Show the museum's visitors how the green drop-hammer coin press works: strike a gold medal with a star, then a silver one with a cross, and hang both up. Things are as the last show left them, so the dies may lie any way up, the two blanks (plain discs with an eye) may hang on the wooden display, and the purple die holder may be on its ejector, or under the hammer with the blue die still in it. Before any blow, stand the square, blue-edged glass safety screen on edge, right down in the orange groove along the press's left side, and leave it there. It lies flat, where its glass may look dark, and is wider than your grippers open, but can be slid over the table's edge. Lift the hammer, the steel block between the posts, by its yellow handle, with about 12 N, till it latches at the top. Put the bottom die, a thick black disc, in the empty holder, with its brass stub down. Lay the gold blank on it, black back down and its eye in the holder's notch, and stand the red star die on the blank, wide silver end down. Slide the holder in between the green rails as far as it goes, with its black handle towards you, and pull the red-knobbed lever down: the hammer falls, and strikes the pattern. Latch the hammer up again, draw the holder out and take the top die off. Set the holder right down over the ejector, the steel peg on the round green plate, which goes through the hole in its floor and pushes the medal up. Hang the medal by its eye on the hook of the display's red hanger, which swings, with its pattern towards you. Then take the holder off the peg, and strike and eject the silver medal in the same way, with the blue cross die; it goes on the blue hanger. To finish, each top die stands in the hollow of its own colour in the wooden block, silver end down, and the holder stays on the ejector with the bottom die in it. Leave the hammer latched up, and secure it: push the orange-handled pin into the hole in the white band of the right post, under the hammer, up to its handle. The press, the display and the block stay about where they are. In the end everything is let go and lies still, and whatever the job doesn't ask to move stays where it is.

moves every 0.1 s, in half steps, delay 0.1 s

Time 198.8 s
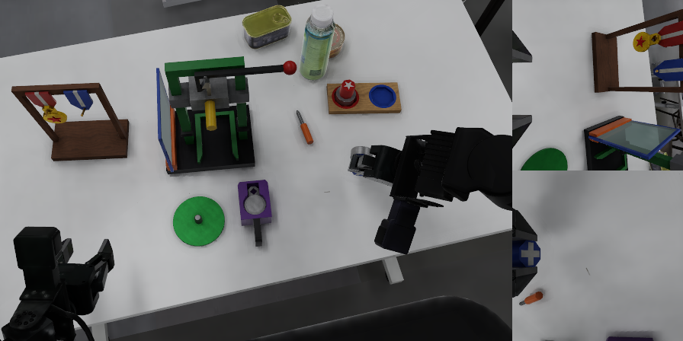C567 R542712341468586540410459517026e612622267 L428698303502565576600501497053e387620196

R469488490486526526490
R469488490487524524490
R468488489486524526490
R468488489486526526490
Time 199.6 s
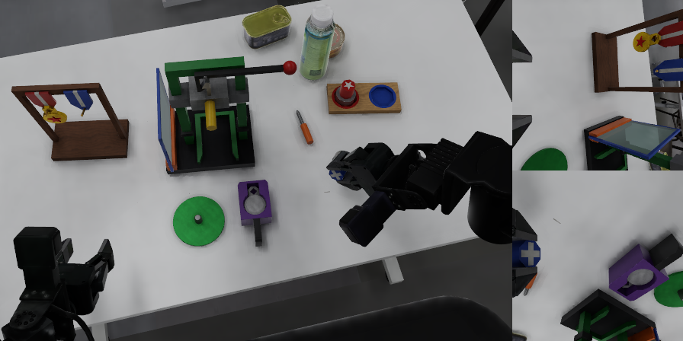C567 R531707338452579538444439556026e613628260 L428698303502565576600501497053e387620196

R466492487486526526490
R468492489486526526490
R466492487486524526490
R468494489486524526490
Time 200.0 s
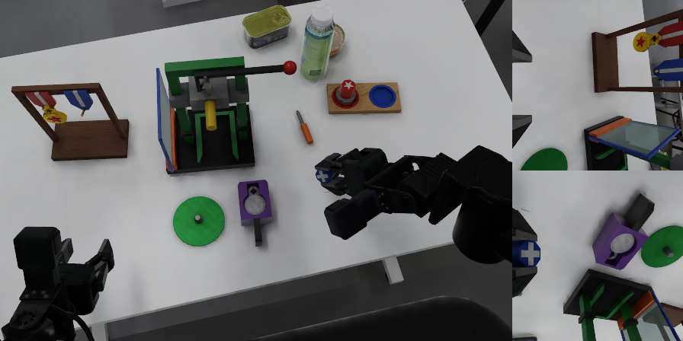C567 R525705336446574540467437571026e611633255 L428698303502565576600501497053e387620196

R466494489486526526490
R468496489486526526490
R466496487486524526490
R468498487486524526490
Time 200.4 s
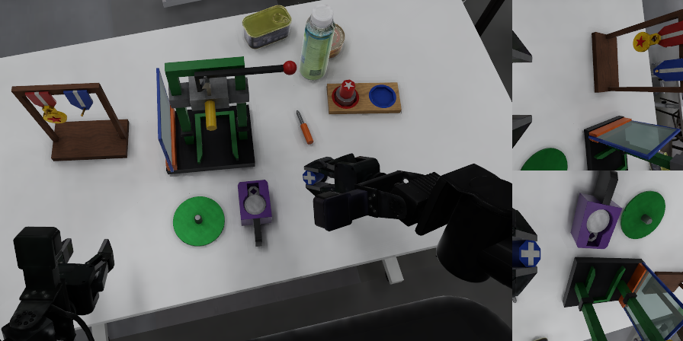C567 R519704334441567544493441580026e608637251 L428698303502565576600501497053e387620196

R468498489486526526490
R469500490486526526490
R468498489486526526490
R468498489486526526490
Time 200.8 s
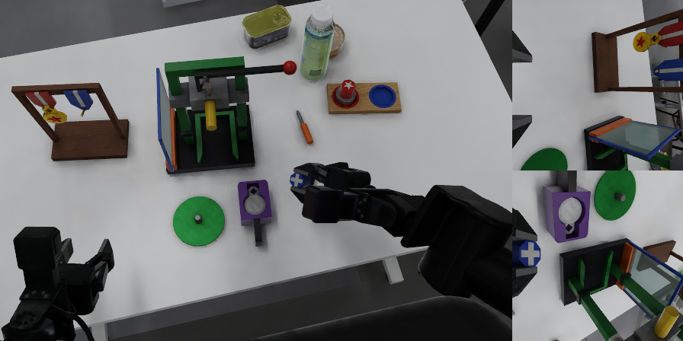C567 R513704332438561550519450585026e604643245 L428698303502565576600501497053e387620196

R468498489486524528490
R470498488486524526490
R471500490485526525490
R468498489485526525490
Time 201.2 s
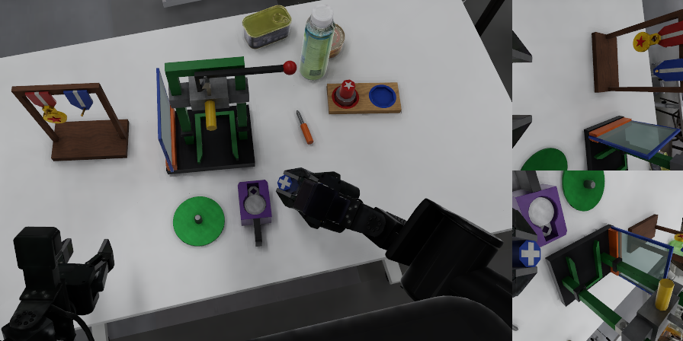C567 R507704330437554556542464583026e598648239 L428698303502565576600501497053e387620196

R467498491486526526490
R469498490486526528490
R471500490486526528490
R471502490486526526490
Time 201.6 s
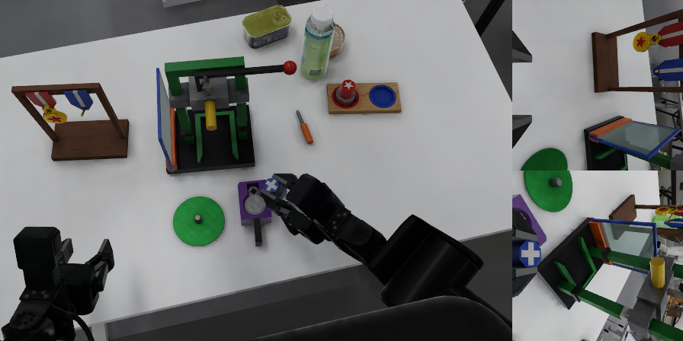C567 R501703328438548562563482576026e590652232 L428698303502565576600501497053e387620196

R471500490487524524490
R475500491487520522490
R481500494490516516490
R489506496494512511490
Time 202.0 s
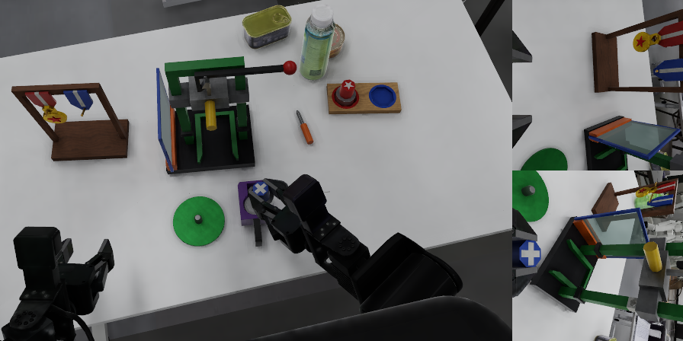C567 R496703327441545568575499566026e582655225 L428698303502565576600501497053e387620196

R491510496496508507490
R492514498496508507490
R490512498496508507490e498500508
R492510498497506505490e505500513
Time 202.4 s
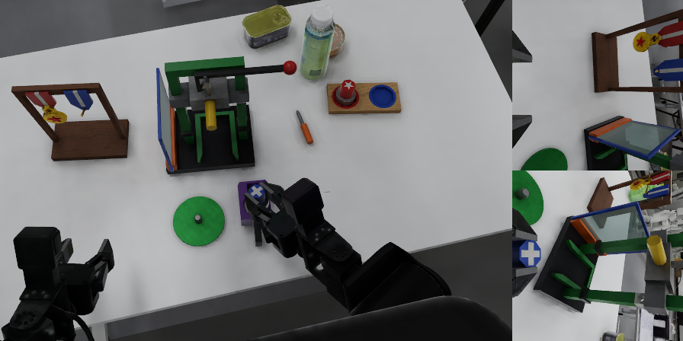C567 R495706326444543570579506560026e579656223 L428698303502565576600501497053e387620196

R494504501
R496500501
R498498502
hold
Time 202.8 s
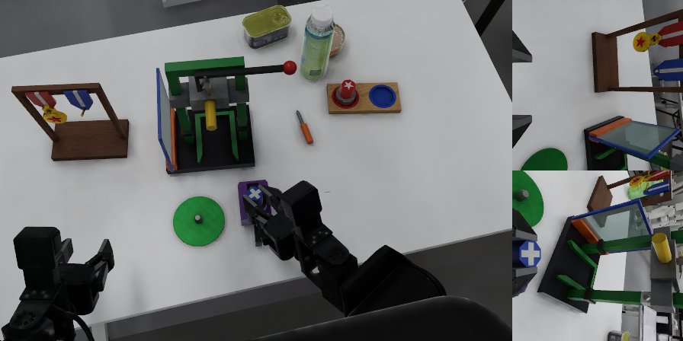C567 R494707326444543571580507559026e579656224 L428698303502565576600501497053e387620196

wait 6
R499504504
R499506506
R499506506
R497506505e507498518
R497506505e510498520
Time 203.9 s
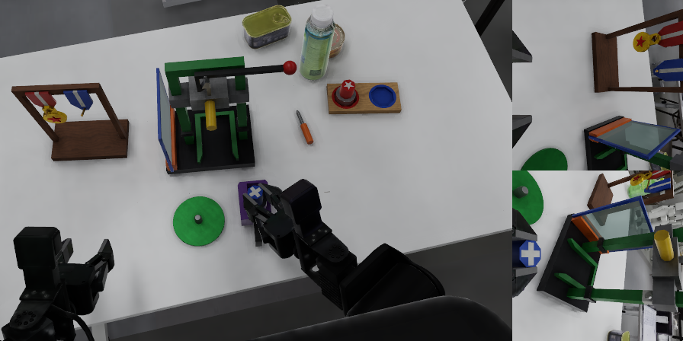C567 R494708327444543571580508559026e579656226 L428698303502565576600501497053e387620196

R499508506
R499508506
R499508506
R497506505
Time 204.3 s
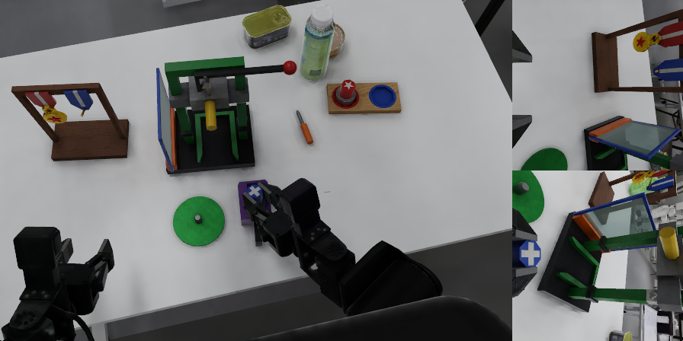C567 R494709328444543571580507559026e580656228 L428698303502565576600501497053e387620196

R499506506
R499504504e507498514
Re508498512
hold
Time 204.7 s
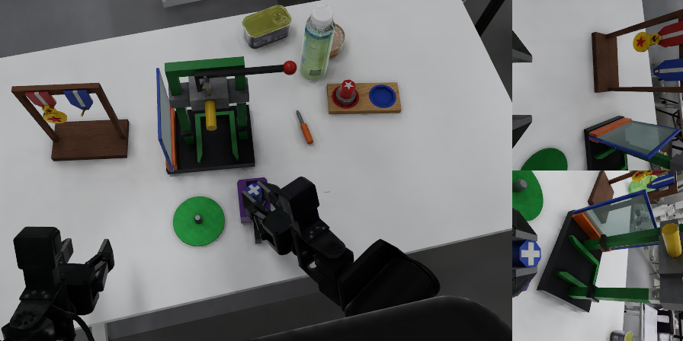C567 R494710329444543571580508559026e580656230 L428698303502565576600501497053e387620196

hold
hold
R500500500500500500525
R500500500500500500525
R500500500500500500522
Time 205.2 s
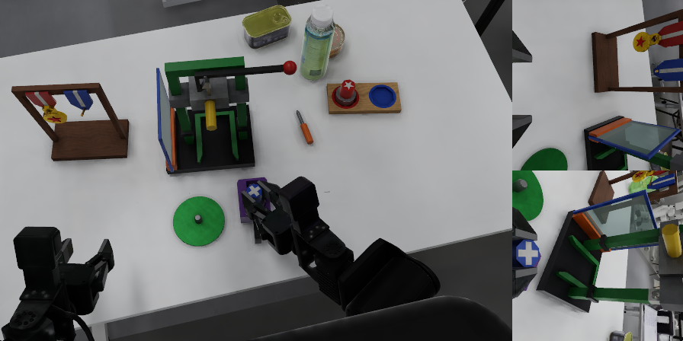C567 R494710329444543571580508559036e580656230 L428698303502565576600501497053e387620196

R500500500500500500506
hold
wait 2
R511492486
R519486475
